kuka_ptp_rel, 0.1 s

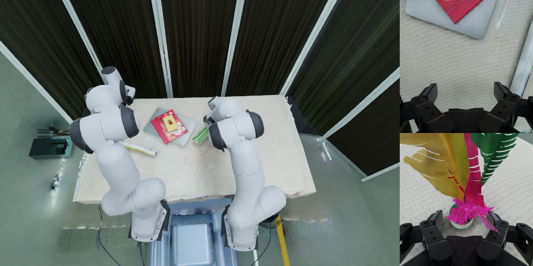R joints 31 42 -18 -107 -24 110 100, 498 -259 24, -37 -66 -66, -89 45 4, 66. L joints 23 16 -1 -117 0 133 66, 546 473 162, 0 0 -100, -100 -1 0, 85. Camera -190 -17 1230, 50 2 -87, 8 -100 2

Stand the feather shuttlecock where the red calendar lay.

R: PTP_REL {A1 -0.10, A2 -0.02, A3 0.07, A4 -0.01, A5 -0.06, A6 0.00, A7 0.03}
R: GRIP(65.8)
L: GRIP(85.0)
